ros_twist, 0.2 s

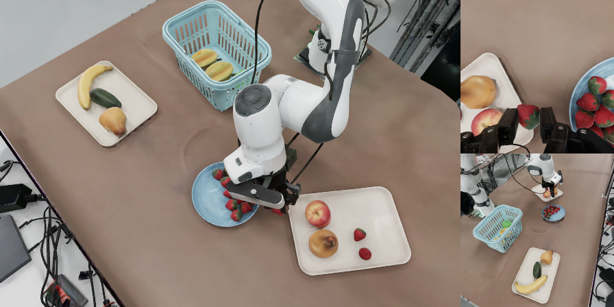R 560 278 114, 1 32 -95, 43 -86 -29, 25. Camera 839 410 966, -31 -34 -89, -74 67 0

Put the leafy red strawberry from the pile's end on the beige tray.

twist: {linear: {x: -0.104, y: 0.098, z: 0.037}, angular: {x: -0.15, y: -0.08, z: 0.11}}
gripper: {position: 0.000}
